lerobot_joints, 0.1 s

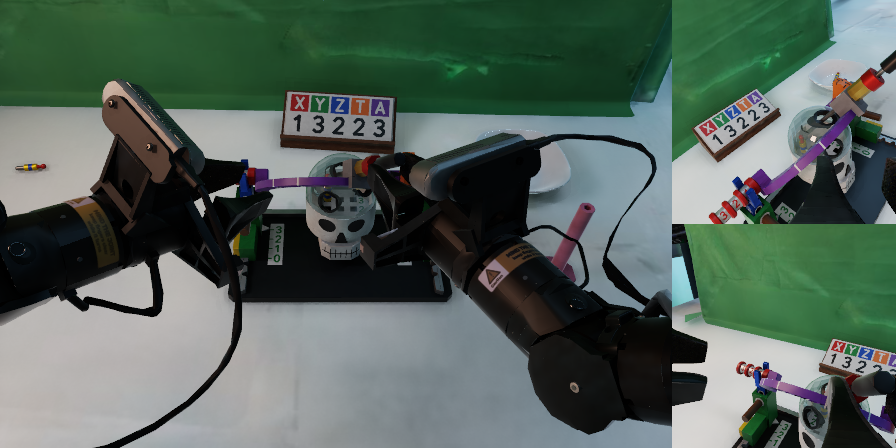R joints 41 95 -40 15 -48 -8, 373 -27 205, 86 50 -10, 50 -87 -3, 26. L joints -16 84 -37 53 -34 -27, 359 103 196, 69 -65 -32, -72 -67 -18, 29. Camera 17 30 537, 67 -1 -75, 1 -100 3
{"right_j1.pos": 41.5, "right_j2.pos": 95.1, "right_j3.pos": -39.7, "right_j4.pos": 15.4, "right_j5.pos": -47.7, "right_j6.pos": -7.8, "right_grip.pos": 26, "left_j1.pos": -15.5, "left_j2.pos": 83.8, "left_j3.pos": -37.1, "left_j4.pos": 52.8, "left_j5.pos": -34.2, "left_j6.pos": -27.4, "left_grip.pos": 29}

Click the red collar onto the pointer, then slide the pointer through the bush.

{"right_j1.pos": 42.9, "right_j2.pos": 91.2, "right_j3.pos": -34.9, "right_j4.pos": 17.9, "right_j5.pos": -48.7, "right_j6.pos": -9.0, "right_grip.pos": 27, "left_j1.pos": -15.5, "left_j2.pos": 83.8, "left_j3.pos": -37.1, "left_j4.pos": 52.8, "left_j5.pos": -34.2, "left_j6.pos": -27.4, "left_grip.pos": 30}
